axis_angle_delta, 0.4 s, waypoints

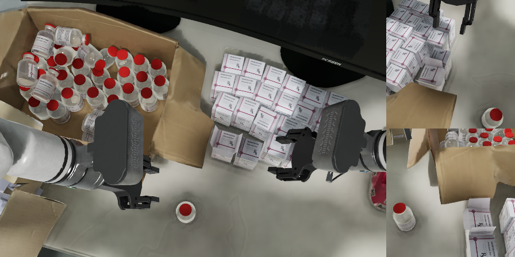R 341 -140 124, 20 54 -82, 94 -34 0, 51. L 289 87 182, -1 -47 -88, -100 3 0, 41. Camera 164 24 882, 30 -1 -96, -5 -100 0

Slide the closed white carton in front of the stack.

right position: -2.4 -3.5 2.2; rotation: -0.72 0.55 -0.42 0.6; gripper: 5.2
left position: 0.0 0.0 0.0; gripper: 4.2
